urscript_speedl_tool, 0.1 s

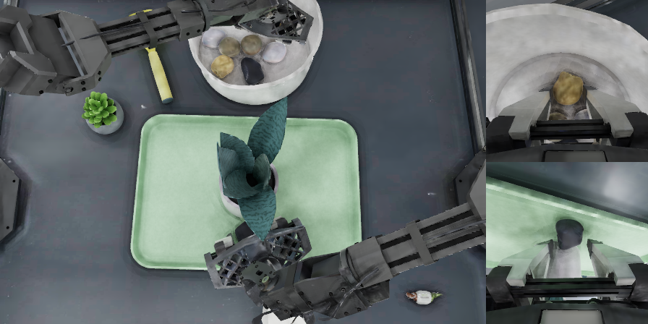R 15 767 104, -17 87 47, -93 1 -36, 47. L 56 774 484, 13 93 35, 94 0 -35, 38. Camera 791, 1 96 28, 100 -1 0

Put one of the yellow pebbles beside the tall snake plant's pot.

speedl(in_tool([0.000, 0.000, 0.000, 0.00, 0.00, 0.00]), a=5) # right
rq_move(56) # right
speedl(in_tool([-0.001, 0.003, -0.004, 0.00, 0.00, 0.00]), a=5) # left
rq_move(172) # left
